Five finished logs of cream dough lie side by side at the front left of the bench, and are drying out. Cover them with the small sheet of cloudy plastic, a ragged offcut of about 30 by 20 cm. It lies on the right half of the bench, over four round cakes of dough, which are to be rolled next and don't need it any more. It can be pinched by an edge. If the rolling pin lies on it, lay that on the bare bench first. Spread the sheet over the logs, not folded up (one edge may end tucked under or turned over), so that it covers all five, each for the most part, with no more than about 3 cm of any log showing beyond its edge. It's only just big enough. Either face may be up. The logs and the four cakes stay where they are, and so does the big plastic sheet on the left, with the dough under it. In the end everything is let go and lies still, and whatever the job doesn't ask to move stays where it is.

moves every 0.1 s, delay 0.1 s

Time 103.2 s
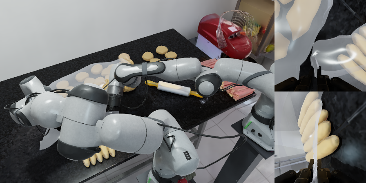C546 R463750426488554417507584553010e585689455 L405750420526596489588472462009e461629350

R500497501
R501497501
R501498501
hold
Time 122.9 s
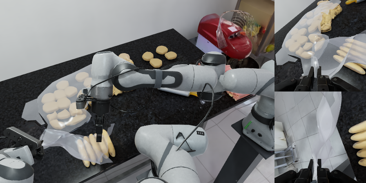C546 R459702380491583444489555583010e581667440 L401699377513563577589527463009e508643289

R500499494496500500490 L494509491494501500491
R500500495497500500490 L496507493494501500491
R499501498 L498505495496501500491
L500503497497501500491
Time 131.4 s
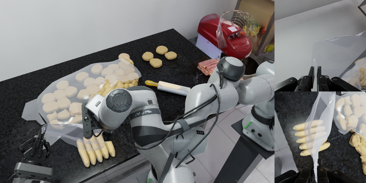C546 R464694387475591534486462591010e585655418 L405688383510476597582557506009e510676283

R499502482473501495490 L502511480469500495491
R498505483474501495490 L501513482468501495491
R496508484475500495490 L499515485469501495491
R495511485476500496490 L497517487471500495491
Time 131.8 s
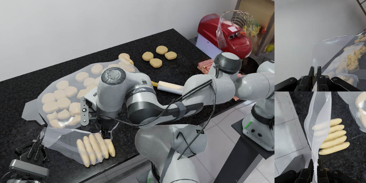C546 R465694382481598508485489598010e584655423 L405690377510500600583555492009e512660283

R493512488477500496490 L494518489473499495491
R491512491478500497490 L492519490474499495491
R489514494480500498490 L488520492474499495491
R488517497481499498490 L486521495474499496491
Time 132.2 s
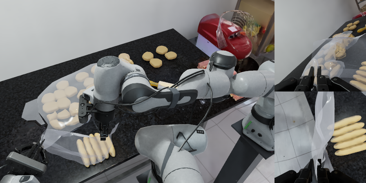C546 R464696379486598484487514598010e583657428 L405693375511521597585548479009e512646287

R487522499482499499490 L484523497474500496491
R487525501483498499490e496520515 L483524498474500496491
R487528503483498499490 L482526498475501496491e476475521
R488530504484498500490 L482528498475501496491e474477522
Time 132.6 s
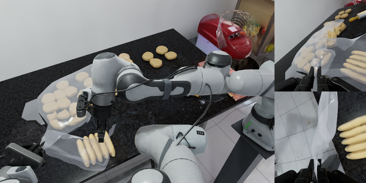C546 R462700378489593465489534594010e582661433 L404698376514541590586540468009e508637292

R489531506484498500490e498525516 L482530498476501496491
R490532507485498500490 L483531498476501496491
R492531508486498500490 L484531499477501495491
R492531508486499500490 L485530499477501496491
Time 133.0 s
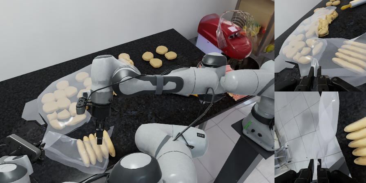C546 R459706380491586450490549586010e581667438 L402705378520557580586529458009e501631298

R493530509487499501490 L486529500478501496491
R494530511487499501490 L486528501479501496491
R495531515488499501490 L487527505479500496491
R496531517488499501490 L487527508479500497491
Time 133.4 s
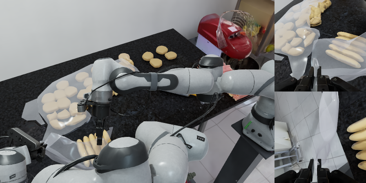C546 R458713383493578438491562578010e581673442 L401713381526569568585516450009e493627305

R496531521488500501490 L488527512480500497491
R497531523488500502490 L488527514480500497491e472497526
R498531525489500502490 L489526515482500497491
R499529524491500502490 L489523515484500498491
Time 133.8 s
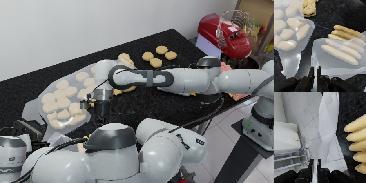C546 R458719389493569428492572569010e582678447 L401720387532577555584504446009e486625312

R500526519493500502490 L489520512487499498491
R502523515495500502490 L490517509489499499491
R503520511496499501490 L490515505490498499491
R503518509497499502490e503513506 L491513502491498500491
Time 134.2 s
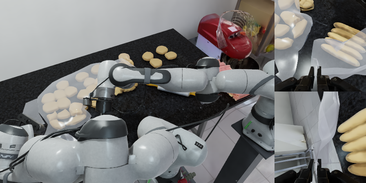C546 R457724396491562422493577563010e583683451 L401724393536581546583495444009e480625318

R503518507 L491512501492498500491
R504518507499498501490 L491511501493499500491
R504519508499498501490 L491511502493499500491
R504519509 L491511502493499500491
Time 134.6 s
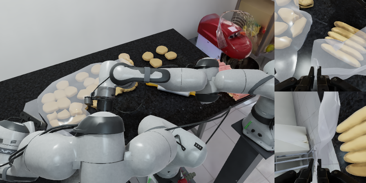C546 R457725398490559420493580560010e584685453 L401727395537583543583492444009e478625320

R504518508499499501490 L492510501493499500491
R504517506e502508501 L492508499494498501491
R504515503 L492506496495498501491
R504514501e501505499 L492505494496498501491
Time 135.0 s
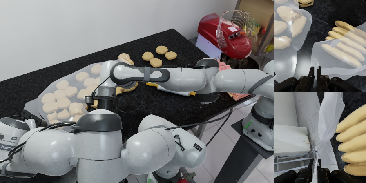C546 R457726400490558419493581558010e584686454 L401728397538583540582490444009e476625322

R504515501502498501490e500504498 L492505494496498501491
R504515501503498501490 L492505494496498501491
R503514502503498500490 L493505496497499501491
R502511502e500501498 L495503499
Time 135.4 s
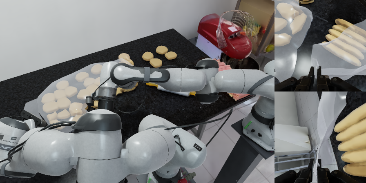C546 R458727400490557419493581558010e584687454 L400728396537585539583489445009e476625322

R501506502 L497502501
R500502501 L498501502
L499501502
hold
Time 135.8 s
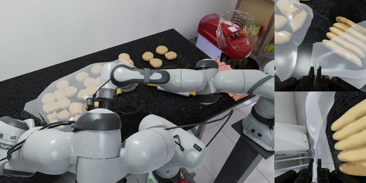C546 R458730400491559420492580559010e584688454 L399729395536585537583488446009e476625323

hold
hold
hold
hold
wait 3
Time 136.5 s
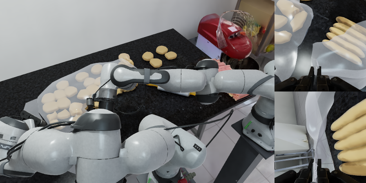C546 R458730400491559420492580559010e584688454 L399729396536585537583488446009e476625323

hold
hold
hold
hold
